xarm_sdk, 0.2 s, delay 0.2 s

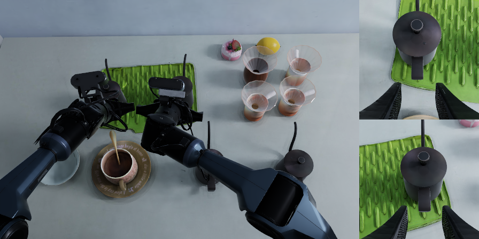R 398 72 140, 69 -7 -72, -11 -99 0, 35. L 380 251 143, 54 12 -84, 20 -98 0, 36. Camera -1 6 862, 44 6 -90, 5 -100 -4
right.set_servo_cartesian([398.2, 71.5, 139.8, -180.0, -44.0, -6.2])
right.set_gripper_position(297)
left.set_servo_cartesian([379.9, 251.3, 143.4, -179.7, -33.4, 11.6])
left.set_gripper_position(310)

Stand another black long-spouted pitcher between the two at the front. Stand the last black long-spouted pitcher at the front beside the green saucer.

right.set_servo_cartesian([404.2, 72.8, 108.0, -179.8, -37.5, -6.3])
right.set_gripper_position(305)
left.set_servo_cartesian([392.9, 254.8, 110.8, -179.8, -27.4, 11.6])
left.set_gripper_position(307)
